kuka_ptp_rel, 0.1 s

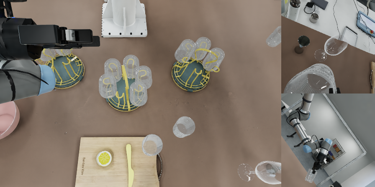R joints 61 -36 62 36 128 -5, 594 -65 539, 1 100 0, 58 -1 81, 87. L joints -80 -105 -84 -143 -136 -68, 682 558 310, 45 -34 -83, 16 -88 45, 7. Camera 834 -16 815, -40 9 -91, 7 100 7

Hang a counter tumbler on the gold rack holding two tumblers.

R: GRIP(87.6)
L: PTP_REL {A1 0.03, A2 0.08, A3 -0.12, A4 0.19, A5 0.12, A6 -0.04}
L: GRIP(0.0)
